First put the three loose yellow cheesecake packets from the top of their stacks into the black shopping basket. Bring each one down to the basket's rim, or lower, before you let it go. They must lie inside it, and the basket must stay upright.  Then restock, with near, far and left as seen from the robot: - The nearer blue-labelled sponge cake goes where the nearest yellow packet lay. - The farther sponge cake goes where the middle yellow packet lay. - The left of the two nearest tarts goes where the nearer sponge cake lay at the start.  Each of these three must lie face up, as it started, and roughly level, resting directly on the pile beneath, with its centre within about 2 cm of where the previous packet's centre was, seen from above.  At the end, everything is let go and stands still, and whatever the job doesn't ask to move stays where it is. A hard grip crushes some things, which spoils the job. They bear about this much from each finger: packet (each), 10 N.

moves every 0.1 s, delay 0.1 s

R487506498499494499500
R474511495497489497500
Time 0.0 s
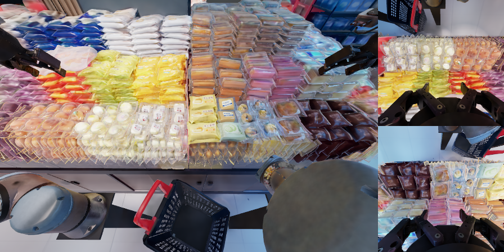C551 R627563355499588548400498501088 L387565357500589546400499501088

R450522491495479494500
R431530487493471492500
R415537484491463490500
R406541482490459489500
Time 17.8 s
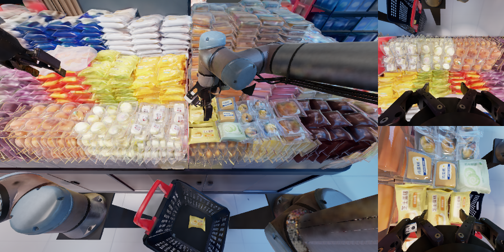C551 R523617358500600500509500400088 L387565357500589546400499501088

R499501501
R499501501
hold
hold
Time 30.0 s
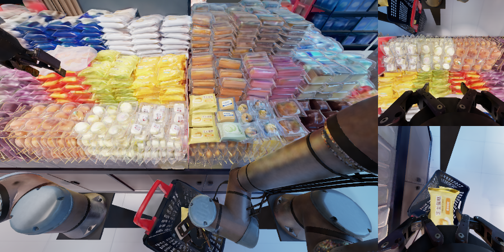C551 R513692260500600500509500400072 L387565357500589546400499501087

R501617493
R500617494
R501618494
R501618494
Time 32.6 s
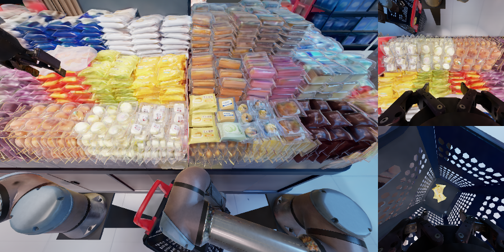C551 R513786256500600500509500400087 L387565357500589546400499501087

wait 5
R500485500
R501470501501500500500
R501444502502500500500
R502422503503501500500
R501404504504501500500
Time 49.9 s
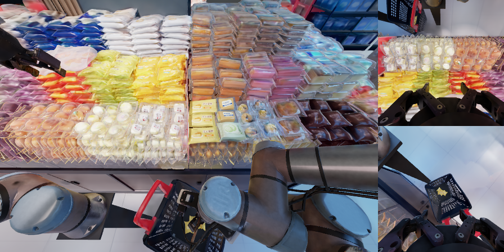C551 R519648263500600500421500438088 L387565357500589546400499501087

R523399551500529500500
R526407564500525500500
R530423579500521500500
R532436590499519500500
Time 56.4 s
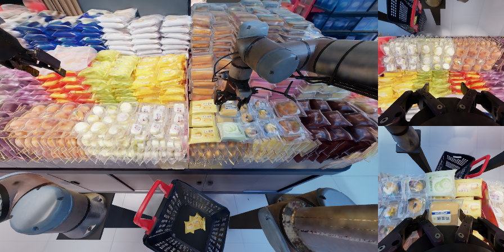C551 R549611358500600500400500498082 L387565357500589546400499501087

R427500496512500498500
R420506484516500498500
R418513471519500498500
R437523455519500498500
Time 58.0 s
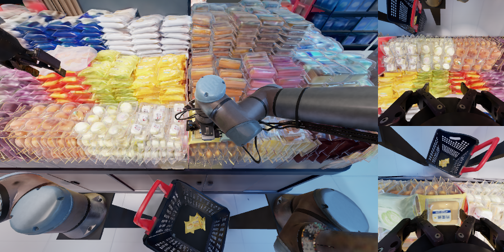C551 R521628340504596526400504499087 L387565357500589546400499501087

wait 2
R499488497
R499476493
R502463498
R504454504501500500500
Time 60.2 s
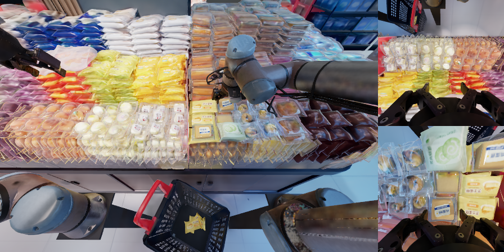C551 R553614377514594532401514503088 L387565357500589546400499501087

hold
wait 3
R500504501
R501510503
R501515506
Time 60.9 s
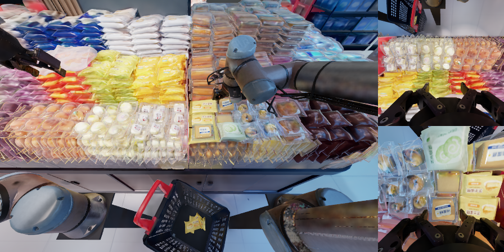C551 R554615377514594532401514503088 L387565357500589546400499501087

R502520508
R503521508501501499500
R503521508
R503516506
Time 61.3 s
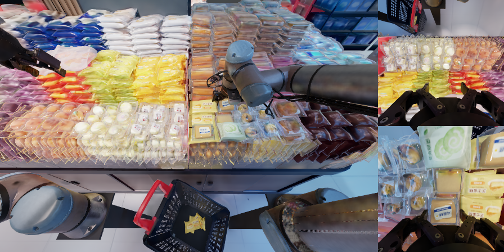C551 R554619379514594532401514503088 L387565357500589546400499501087

R502511504
R502506503500500500492
R501503502500500500492
R501501501500500500492
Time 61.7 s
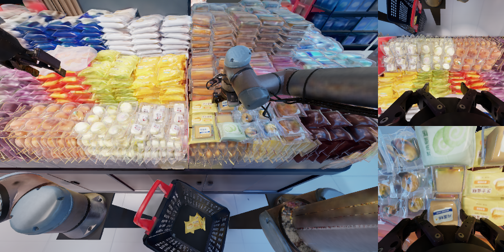C551 R554622380515593533401514504088 L387565357500589546400499501087

hold
R499492497
R498484495
R496473490
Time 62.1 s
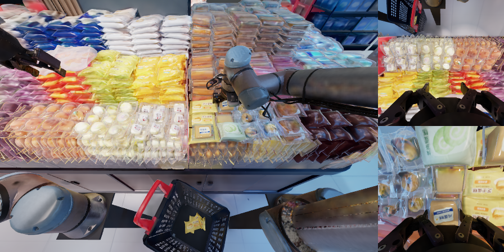C551 R555622380515593533401514504080 L387565357500589546400499501087

R494462488
R495468490
R496476493
R497485496
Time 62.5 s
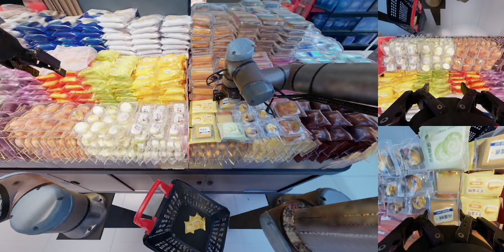C551 R554615377515593532401514504080 L387565357500589546400499501087

R498491498
R499494499
R499496499
hold
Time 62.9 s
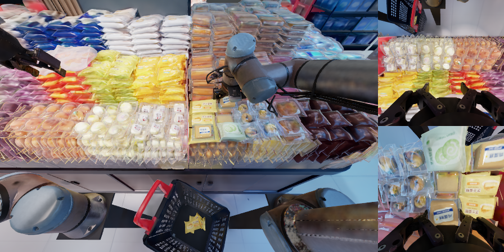C551 R553613377515593533401514504080 L387565357500589546400499501087

hold
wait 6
R501502500
R501502500
hold
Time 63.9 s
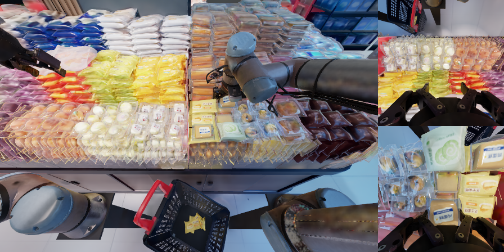C551 R553612377515593533401514504080 L387565357500589546400499501087

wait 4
R489502495497500501500
R478504489494499502500
R459507480489499504500
R444510472485498505500
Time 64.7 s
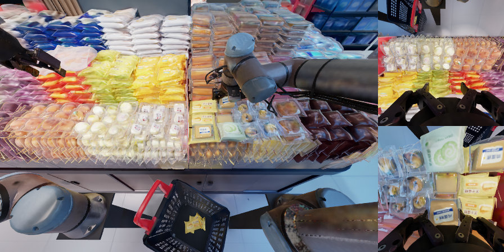C551 R551613376514594531401514503080 L387565357500589546400499501087

R433512467482498506500
R427513463480498506500
R432514465480498506500
R439515468482498505500
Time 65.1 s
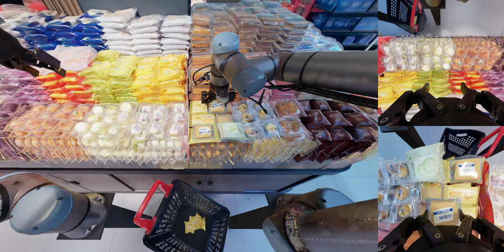C551 R536616369509598518400509500080 L387565357500589546400499501087

R454519476487499504500
R467524483491499502500
R480524490495500501500
R488522494
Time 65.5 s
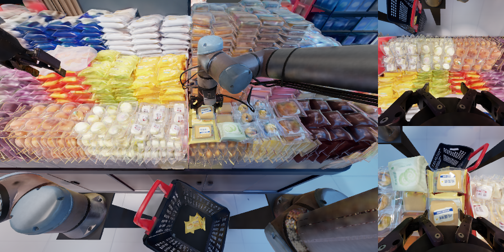C551 R524621362505600505400505498080 L387565357500589546400499501087

R493516497
R496511498
R498507499500500500508
R499504499500500500508
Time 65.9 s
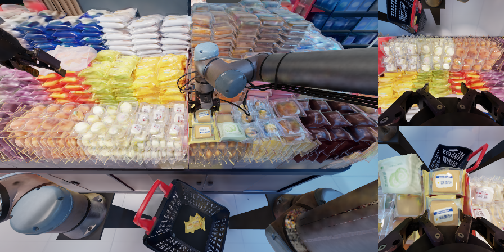C551 R522625362505600504400505498080 L387565357500589546400499501087

R499502499500500500508
R499501499500500500508
hold
hold
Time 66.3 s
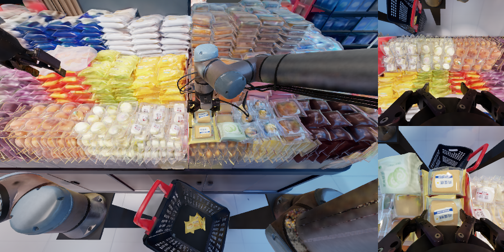C551 R522626361505600504400505498088 L387565357500589546400499501087

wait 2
R500486500
R499473499
R502463498499495500500
R504457496499491499500
R510461494497479498500
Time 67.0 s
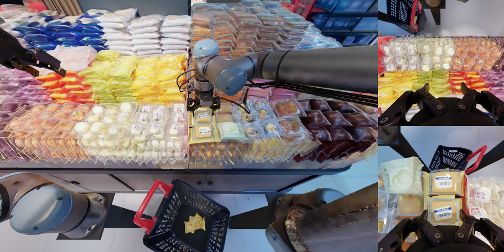C551 R522621361505600503400505497088 L387565357500589546400499501087

R515467493495469496500
R522473491494460495500
R528478489493454494500
R536483486493451494470
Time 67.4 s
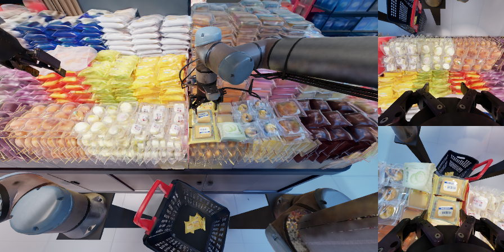C551 R525614359507600501404508475088 L387565357500589546400499501087

R542487483492450494470
R553491479492450494470
R562495475492449493490
R569498472492449493486
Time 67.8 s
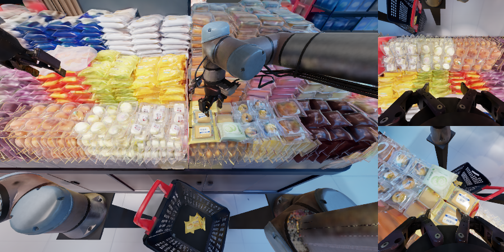C551 R534610355513599499423509437065 L387565357500589546400499501087

R573499471492449493500
R575500470492449493500
R575500470491449493500
R571501471491450493500
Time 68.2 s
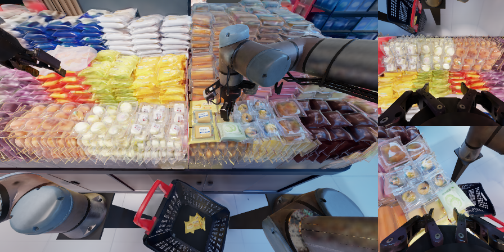C551 R551610348519598499456507410058 L387565357500589546400499501087

R567502473492450493500
R557508478493460494500
R549513482495469496500
R539522488497480497500
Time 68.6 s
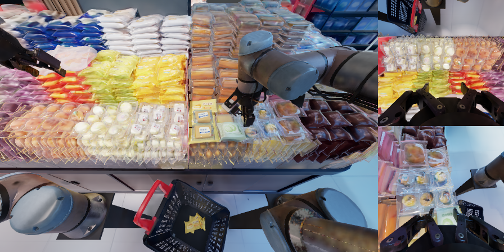C551 R567611341524597501495502400058 L387565357500589546400499501087

R531530492498489498500
R521525495499494499500
R514518497
R508510499
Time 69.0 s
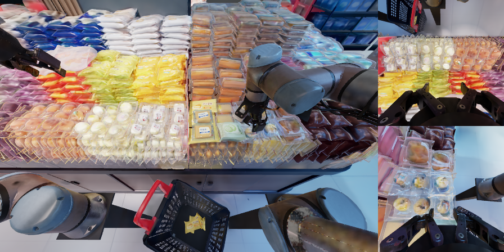C551 R575617339526597502508500400058 L387565357500589546400499501087

R504505500
R503502500
hold
hold
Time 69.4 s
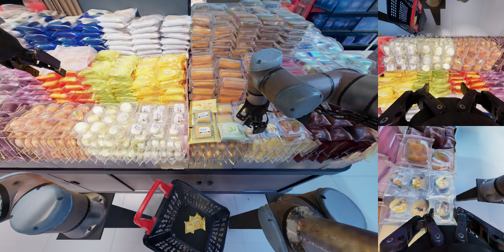C551 R576619339526597502509499400058 L387565357500589546400499501087

hold
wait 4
R501505500
R502511500
R504517501
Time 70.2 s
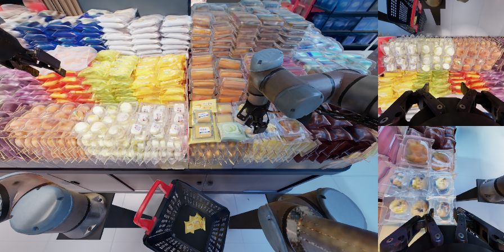C551 R577619339526597502509500400058 L387565357500589546400499501087

R505522501
R506524501
R506524501
R505518500
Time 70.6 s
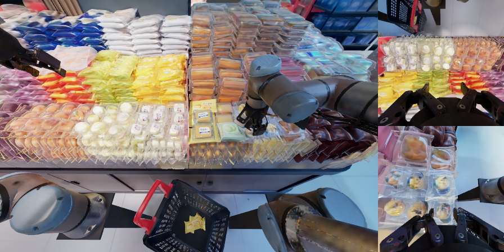C551 R578623339526597502509500400058 L387565357500589546400499501087

R503513500
R502507500500500500484
R501504500500500500484
R501502500500500500484
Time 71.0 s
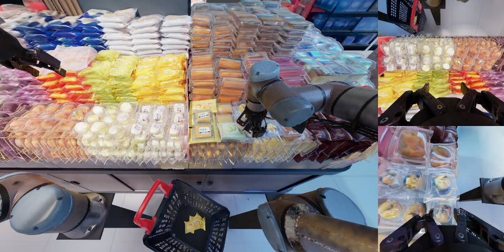C551 R579627339526597502509500400058 L387565357500589546400499501087

hold
R502488500
R503475500
R505458500
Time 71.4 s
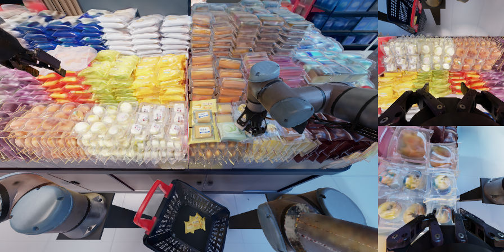C551 R579627339526597502509500400042 L387565357500589546400499501087

R506444500
R505453500
R503465500
R502479500
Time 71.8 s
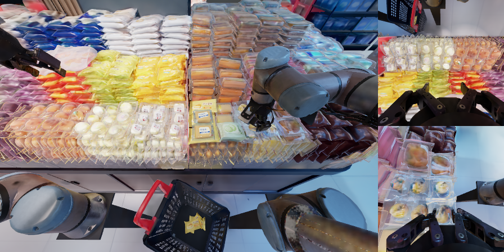C551 R580616339526597502509500400042 L387565357500589546400499501087

R501488500
R500493500
R500496500
R500497500
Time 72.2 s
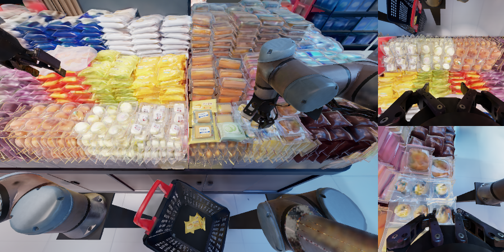C551 R580613339526597502509500400042 L387565357500589546400499501087

hold
hold
hold
hold
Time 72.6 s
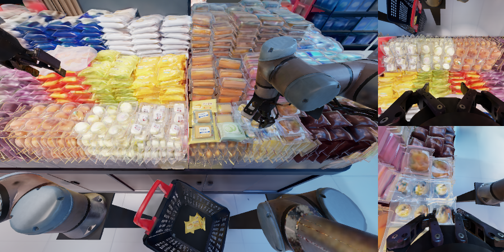C551 R580612339526597502509500400042 L387565357500589546400499501087

hold
R495501504500507501500
R491500507501515502500
R483499513501526504500
R476498517502535505500
R472498520502542506500
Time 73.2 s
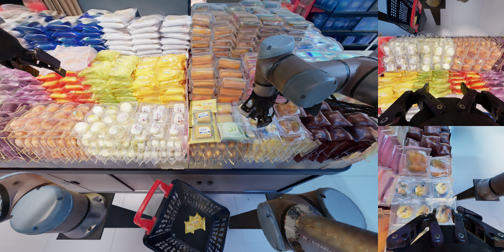C551 R579612341524597500498501400042 L387565357500589546400499501087

R469498522502547506500
R467499522502549506500
R466501522502551507500
R465504522502551507500
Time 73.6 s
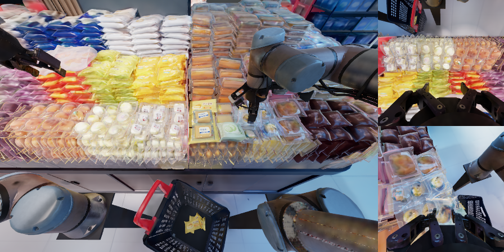C551 R572611346518598494461502408042 L387565357500589546400499501087

R464506522502551507500
R463509522502551507500
R463512522501551507500
R462514522502551507500
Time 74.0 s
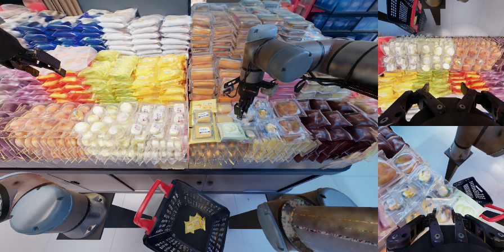C551 R564612351509599490426500432042 L387565357500589546400499501087

R462516521502551507500
R468516517502547506500
R473515514501543506500
R479521511501531504500
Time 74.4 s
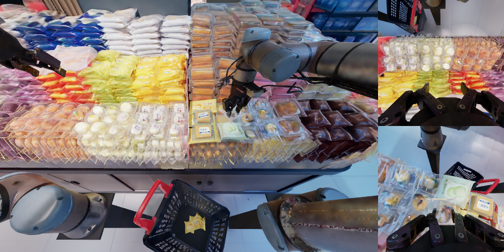C551 R555616356499600491405496468042 L387565357500589546400499501087

R482528508500520503500
R488529506500511502500
R491528503500506501500
R495521501
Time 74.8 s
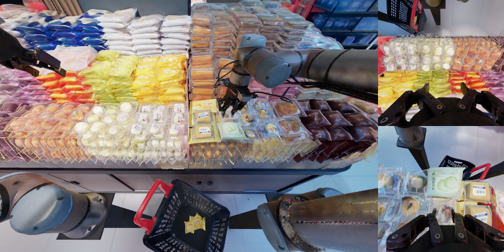C551 R551621359495600492401494488042 L387565357500589546400499501087

R497514500
R498509499499501500511
R499505499499500500511
R499503499499500500511
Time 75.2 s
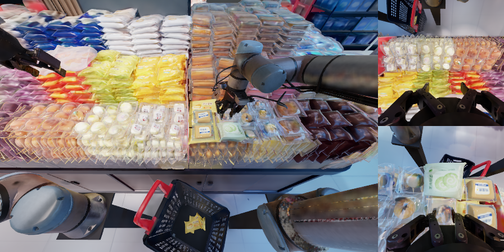C551 R550625359494600492401494490042 L387565357500589546400499501087

R499501499500500500511
hold
hold
hold
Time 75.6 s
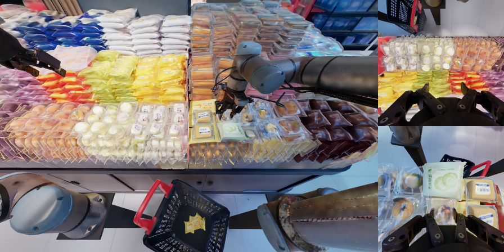C551 R550626359494599492401494491053 L387565357500589546400499501087

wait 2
R501486502
R502475503
R502459503500500500535
R503447503500500500535
R502445503500500500535
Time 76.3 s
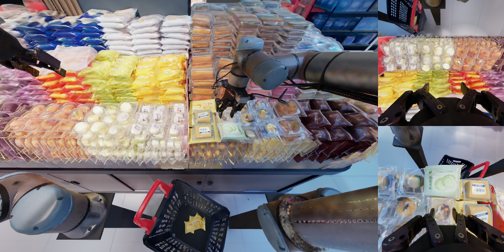C551 R550621359494600492401493490053 L387565357500589546400499501087

R502446502500500500534
R501460501500500500519
R501473501
R501485501
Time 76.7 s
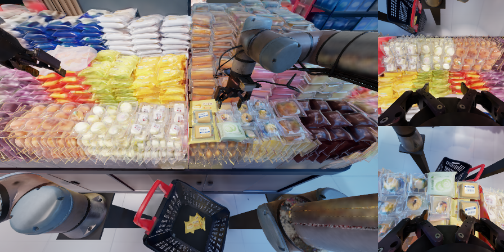C551 R550608359494600492401493490088 L387565357500589546400499501087

R501492501
R501496501
R501498501
hold
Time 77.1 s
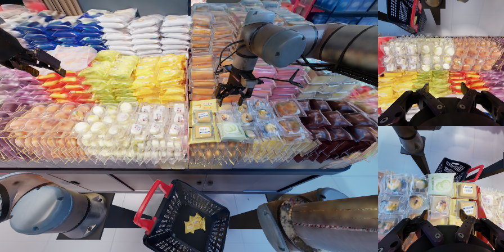C551 R550606359494600492401493490088 L387565357500589546400499501087

hold
hold
hold
hold
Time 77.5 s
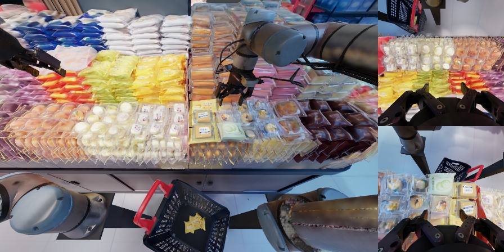C551 R550605360494600492401493490088 L387565357500589546400499501087

hold
hold
hold
hold
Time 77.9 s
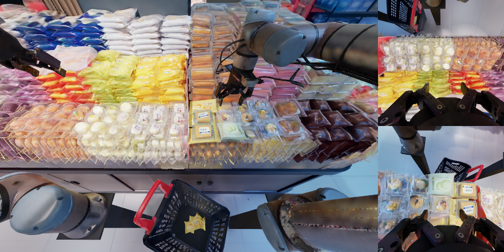C551 R550605360494600492401493490088 L387565357500589546400499501087

hold
hold
hold
hold
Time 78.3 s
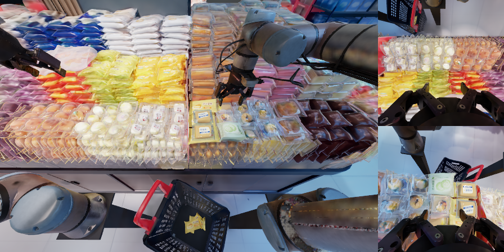C551 R550605360494600492401493490088 L387565357500589546400499501087

done
